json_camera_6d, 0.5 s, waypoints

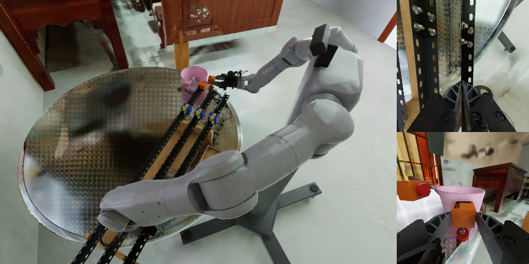R 89 -317 1373, -96 -14 24, 26 -76 60, 40. L -195 351 790, 3 58 81, 91 31 -26, 2. Camera 940, 0 -62 -78
{"right": {"position": [0.089, -0.317, 1.373], "rotation": [-0.095, -0.640, -0.763, 0.262, -0.755, 0.601], "gripper": 0.040}, "left": {"position": [-0.195, 0.351, 0.790], "rotation": [0.402, -0.751, 0.523, 0.915, 0.310, -0.259], "gripper": 0.002}}

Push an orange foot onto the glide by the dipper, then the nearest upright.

{"right": {"position": [0.089, -0.311, 1.376], "rotation": [-0.098, -0.640, -0.762, 0.258, -0.756, 0.601], "gripper": 0.000}, "left": {"position": [-0.195, 0.351, 0.791], "rotation": [0.401, -0.751, 0.525, 0.915, 0.309, -0.258], "gripper": 0.000}}
